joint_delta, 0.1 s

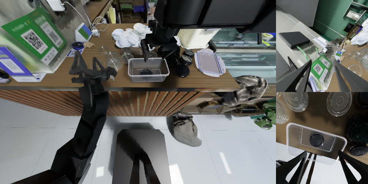R joints -96 23 93 -109 -108 -68 70, 535 -49 105, 11 9 -99, 30 -95 -5, 88. L joints -5 -14 -17 130 -69 9 -35, 471 214 157, 85 23 46, 52 -38 -77, 60. Torso joints 15. Base. Camera 219 27 338, 50 1 -87, 0 -100 -1

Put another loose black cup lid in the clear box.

R498536517479512523500501 L500500500500500500500501 B500500500
